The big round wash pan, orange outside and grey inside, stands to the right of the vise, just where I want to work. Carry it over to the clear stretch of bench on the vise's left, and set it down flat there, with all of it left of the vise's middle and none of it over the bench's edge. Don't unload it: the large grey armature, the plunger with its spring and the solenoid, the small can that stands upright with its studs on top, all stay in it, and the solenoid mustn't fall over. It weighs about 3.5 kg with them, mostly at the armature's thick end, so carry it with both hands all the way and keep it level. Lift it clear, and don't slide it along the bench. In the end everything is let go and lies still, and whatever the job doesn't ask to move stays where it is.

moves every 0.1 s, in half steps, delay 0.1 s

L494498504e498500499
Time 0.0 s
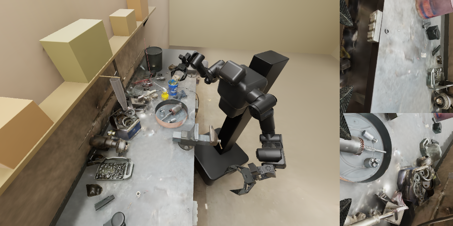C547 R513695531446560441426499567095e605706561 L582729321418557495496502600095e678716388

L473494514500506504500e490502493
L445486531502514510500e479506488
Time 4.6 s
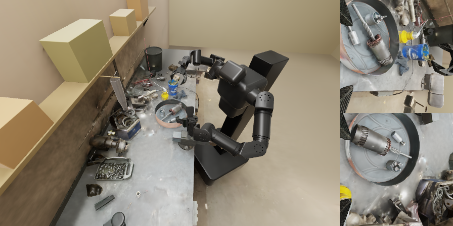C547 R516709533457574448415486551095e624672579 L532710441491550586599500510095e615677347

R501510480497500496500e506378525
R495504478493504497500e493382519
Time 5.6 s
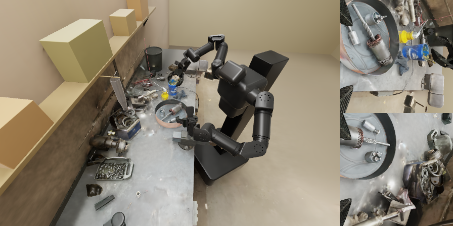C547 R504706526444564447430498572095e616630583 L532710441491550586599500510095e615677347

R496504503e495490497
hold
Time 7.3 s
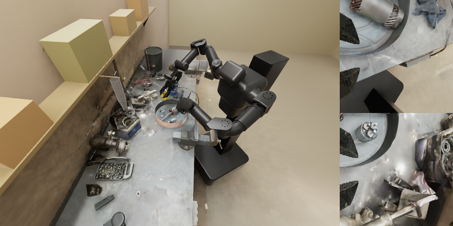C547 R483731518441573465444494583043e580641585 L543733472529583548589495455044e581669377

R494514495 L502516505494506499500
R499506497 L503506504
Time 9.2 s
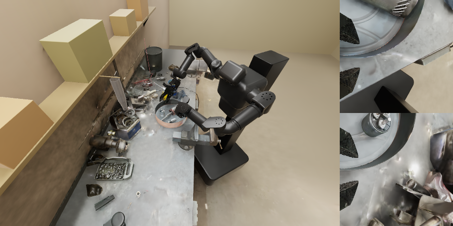C547 R481752517442574467445494583038e569647582 L543752473532585542586493449039e580676385

R499500497500500500468 L500502500500500500467
R501500498500500500487 L498502499500500500486
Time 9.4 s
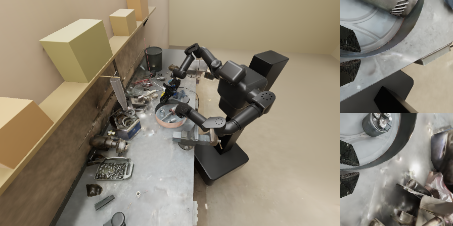C547 R481752517442574467445494583007e569648582 L543752473532585542586493449007e580677385

R502500496500498500494 L498502499500500500494
R502500496500498500494 L498502499500500500494
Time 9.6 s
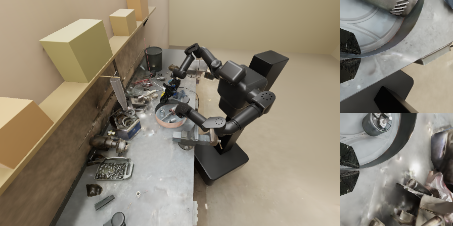C547 R481752517442574467445494583007e569648582 L543752473532585542586493449007e580677385

R502500496500500500494 L500502500500500500494
R502500496
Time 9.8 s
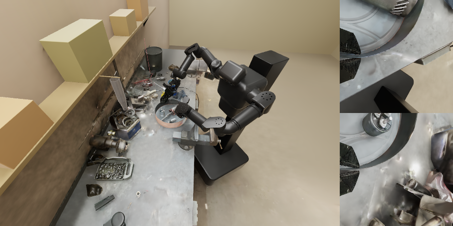C547 R481752517442574467445494583007e569648582 L543752473532585542586493449007e580677385

R502500496
R502500496
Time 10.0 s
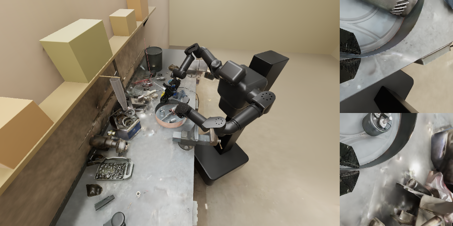C547 R481752517442574467445493583007e569648582 L543752473532585542586493449007e580677385

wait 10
R502498496 L500500500
R502494496 L500498500
R502492496 L500494500
R500488496 L499490502
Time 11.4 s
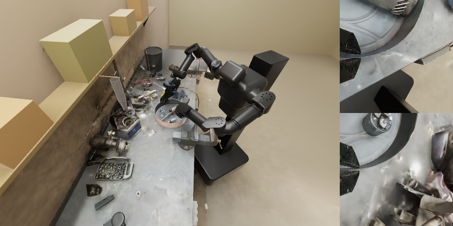C547 R482752517442575468445493583007e569648582 L543752473532585542586493449007e580677385

R498484495 L499486502
R496478494 L498482504
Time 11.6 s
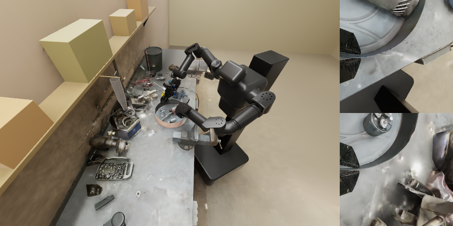C547 R482752518443575468445493583007e569647582 L544752473532585542586492449007e580676385

R493470492 L497472505
R489462490496498505494 L498464508e501496494
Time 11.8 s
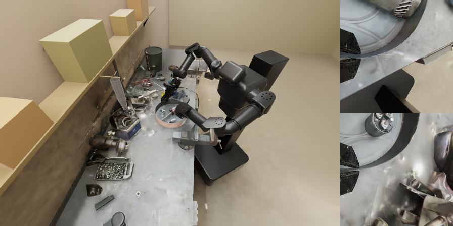C547 R483752518444576468445494583006e570647582 L544752472532585541586491450006e580676385

R483454489495498506495 L498456513505502503495e501496494
R477446489496500509495 L498450519508500502496
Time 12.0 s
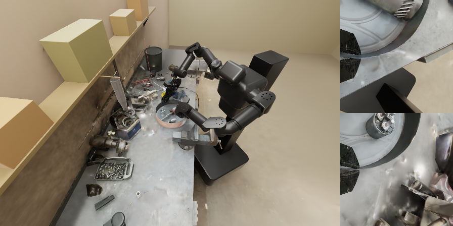C547 R485751518445577468444495583005e571646582 L544751471533586540586490450005e580676384

R472446489496500509496 L493452519507500503496
R471450486496500509496 L494456517507502503496
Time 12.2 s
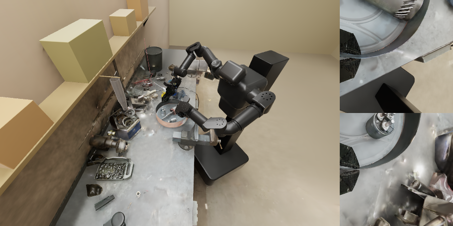C547 R485749518445577468444495583005e572645583 L544749471532586540586491450005e581676383

R473460487496500509496 L494464517507502503496
R475466488496500509496 L494468517506502501496
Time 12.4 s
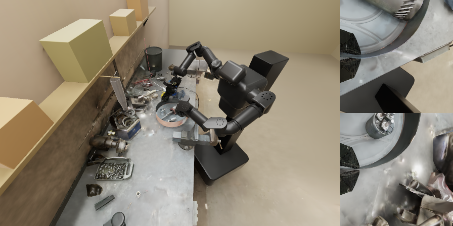C547 R485748518445577468444495583005e573645583 L544748471532586541586491450005e581675383

R475468488496500509496 L496470518506502501496
R475468488496500509496 L496470518505502503496
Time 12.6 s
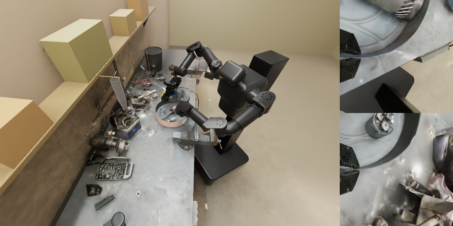C547 R485748518445577468444495583005e573645583 L544748471533585540586491450005e580675383

R475468488496500509496 L496472518507502503496
R478472491497500507496 L498472519507502503496
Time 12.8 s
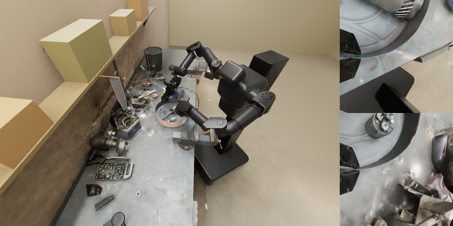C547 R484746518444576468444494583005e573645583 L544747471532585541586491450005e580675383

R487484494 L498480514
R491488496 L500482513
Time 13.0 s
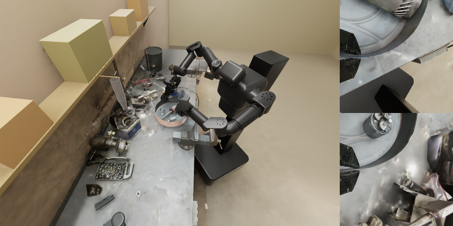C547 R483745517443575467444494583005e573645583 L543746472532585542586492450005e580675383

R493492497 L499486511
R495492497 L500486509
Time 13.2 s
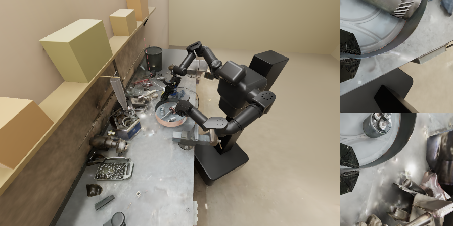C547 R483744517443575467444494583005e573645583 L543746472532585542586492450005e580675383

R495494497 L500488509
R495494497 L500490509
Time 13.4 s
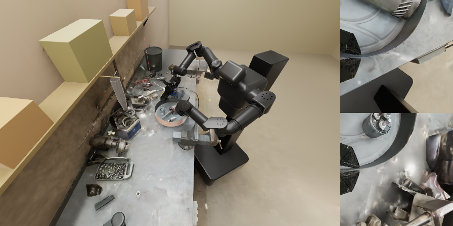C547 R482744517443575467444494583006e573645583 L543745472531585542586493450005e580674383

R495494496 L501490507
R495496496 L501490507
R495496497 L501490507
R495496497 L501492507
R495496496 L501492507
R495496496 L501492507
R495496497 L501492507
R495496497 L501492507
R495496496 L501492507
R495488496 L501484507
R495480496 L501476507
R495462496 L499460506
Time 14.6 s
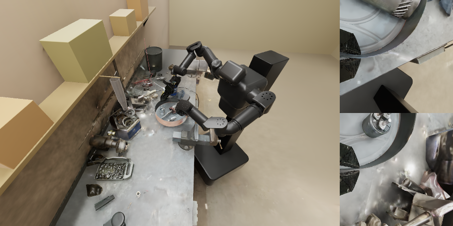C547 R482743517443575467445494583006e574644583 L543744472531585542586493450005e580674383

R495452496 L500448504
R494436490 L497434501
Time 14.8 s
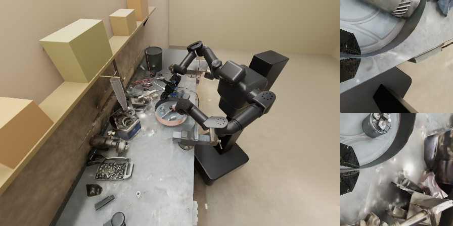C547 R482739517443575467445494583006e575643584 L543740472532585542586492450005e580672382

R493426488 L496424498
R488410479 L495412491
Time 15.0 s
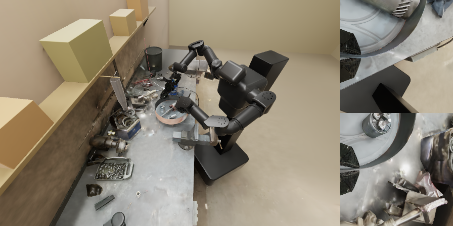C547 R483733517443576467445494583006e577642584 L544733471532585542586492450005e579669381

R487402472498496504495 L494404486
R482398454497494505494 L492402471501498503496
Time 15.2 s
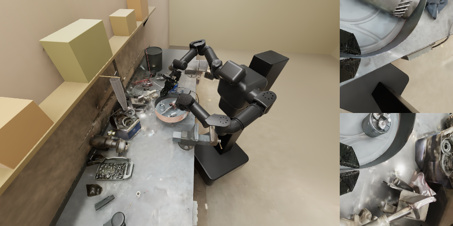C547 R482726515444576467444494583006e578641584 L544726470532585542586492450005e579666379

R482398440497496505494 L491404460501496503496
R477416414498494504494 L488420437502494501496
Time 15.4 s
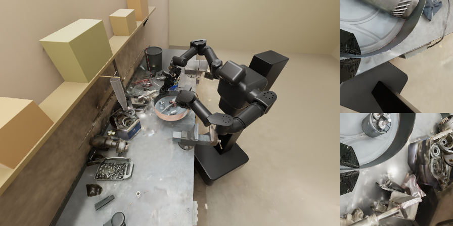C547 R481717511444576467444494582006e576641584 L543717467532585543587492451005e580661377

R474432398498490504494 L486438424501492503496
R473456385496488503494 L486462413501490503496
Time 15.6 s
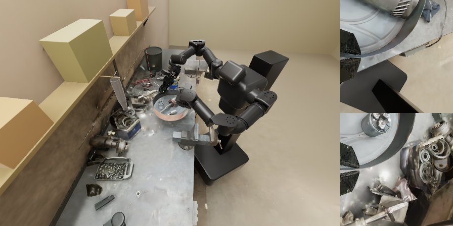C547 R479710503444575466442493581006e571643582 L542710460531584544588492452005e582658372

R475472381497490501494 L488476410501492503496
R477486378497490501494 L487486407500492500496e540478446
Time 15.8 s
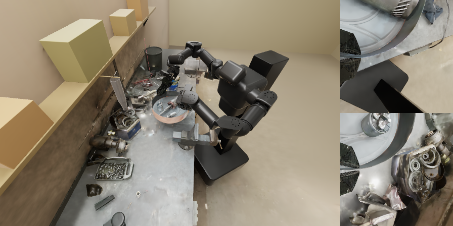C547 R477707492444575464440493579006e562645578 L541707451529585545589493455005e586656366

R477488378497490501494 L487492407500490500496e540478450
R477490378497490501494 L486496404500490500496
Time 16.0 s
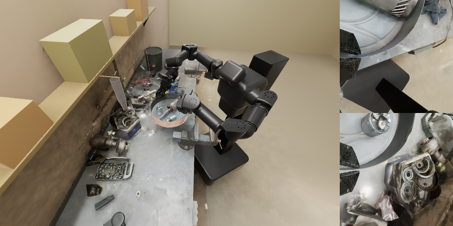C547 R474706478446575462437493577007e550649570 L540705440528584546590493458005e591654360

R478492376497490501494 L487500403500490500496
R480494375498490499494 L489502404500490500496
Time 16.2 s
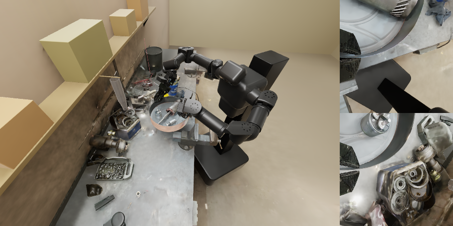C547 R472705466446574460435493575007e542652562 L539705430526584547592494460005e595654355

R484496377498490499494 L491502404498490499496
R486498378498490499494 L493504403498490499496e537484469
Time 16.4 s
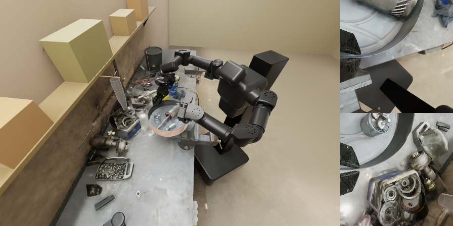C547 R470706458448575459433493574007e537653556 L538705423525584547592493462005e598654353

R488498377498490499494 L493506403500490500496e538482472
R491498376498490499494 L497506401500490500496
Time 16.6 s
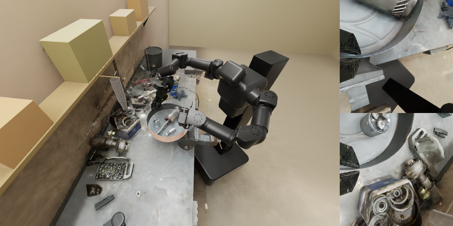C547 R469706446449575457431494572007e531655547 L538706414524585548593494465005e601653350

R493498377499490502494 L499506402498490499496
R497502377499490502494 L502508403498490499496
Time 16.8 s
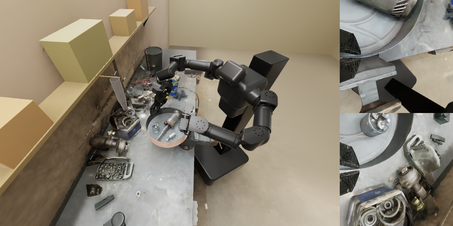C547 R467706434450575456429494570007e527655537 L537706404522585548594494468005e605652347

R501506378500490500494 L506512405501488498496
R505510378500490500494 L510518405501488498496
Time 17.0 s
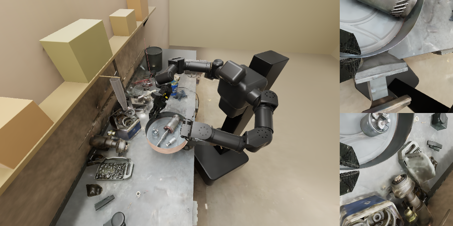C547 R467708420452575454426494567007e524656525 L538707392520585549596494471005e609653345

R507510379500490500494 L510520405501490498496e529490485
R511518381500490500494 L514528407501490498496e524490487
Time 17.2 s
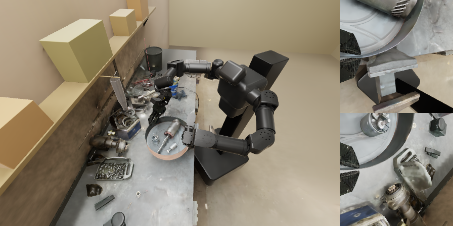C547 R467709412453575453424494565007e523656517 L539709385519585550596494473005e611653343

R513524382499490502494 L515532405498490499496
R514536389499492502494 L516544412498490499496
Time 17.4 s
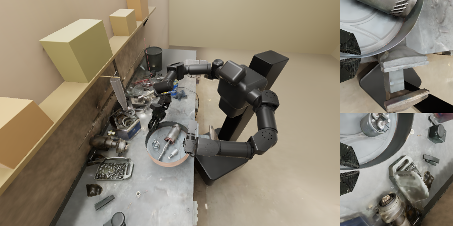C547 R467712400455575451422494563006e523656507 L540712376518585550597494476005e613653342

R514550398500492500494 L514558420501490498496
R511572417500494500494 L513576437501492498496
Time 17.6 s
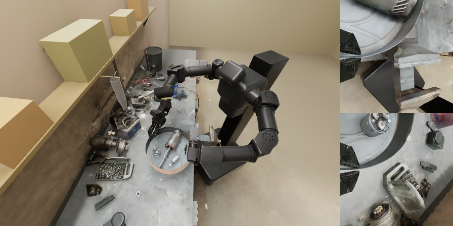C547 R468718388456574449420494560006e525657495 L541718366516585551598494479005e615655342

R511584432 L512590448499494497496
R509590458501498498494 L508592470e478528514
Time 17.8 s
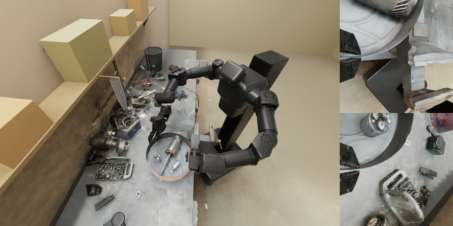C547 R469726381457574448420494559006e527660488 L542726360515585551598495481005e614659342

R507586472 L504588482e474528516
R504574482 L504574491500498496496
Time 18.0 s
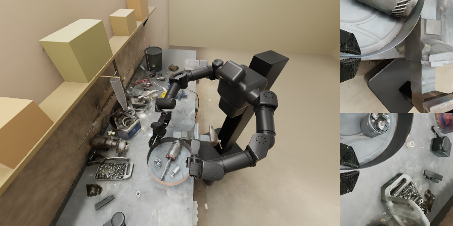C547 R469734378457574449419495559006e529663484 L542735358515585551598494481005e612662344

R507564486502498501494 L505566494
R505550489 L504552497
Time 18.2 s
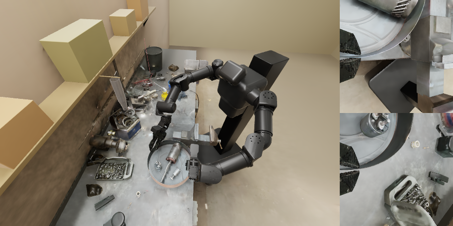C547 R469741377457574449419494559006e531666481 L543741357515585551598493482005e610665346

R504542491 L503544499
R503530493 L503532499
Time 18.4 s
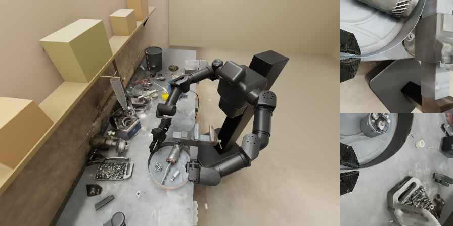C547 R469745377458575449419494559006e532668480 L543745357515585551598493482005e608667347

R503522495 L502526501
R503518495 L500522500
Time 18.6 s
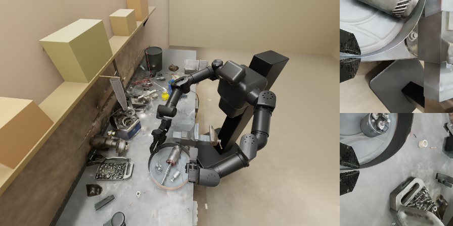C547 R469748377458575449419494559006e533669479 L543748357515585551598493482005e607669349

R503518493 L501522498
R504520495 L503520499
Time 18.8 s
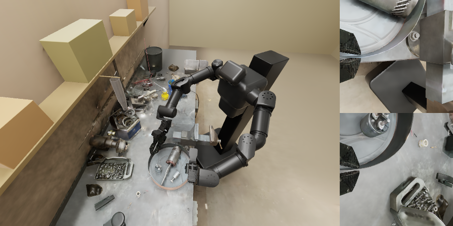C547 R469749376457574448419494559006e534670478 L542750356515585551598493482006e606670350

R507524499 L504520502e493502505
R506518501 L504512502e496496503
